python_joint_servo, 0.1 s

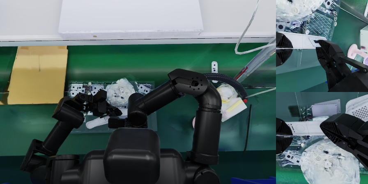R joints 68 -171 -64 -126 -133 54 -68, 324 -11 102, 55 0 -84, 84 0 55, 3. L joints -8 42 -17 -131 6 52 -78, 311 79 85, -13 -77 -62, -98 0 20, 1. Camera 18 -12 1161, 36 -1 -93, -2 -100 1
right.servo_j([1.187, -2.986, -1.115, -2.194, -2.314, 0.951, -1.187])
right.gripper.move(0.003)
left.servo_j([-0.139, 0.726, -0.299, -2.291, 0.104, 0.904, -1.361])
left.gripper.move(0.001)

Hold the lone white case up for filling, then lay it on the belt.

right.servo_j([1.240, -2.987, -1.125, -2.165, -2.311, 0.980, -1.219])
right.gripper.move(0.000)
left.gripper.move(0.000)
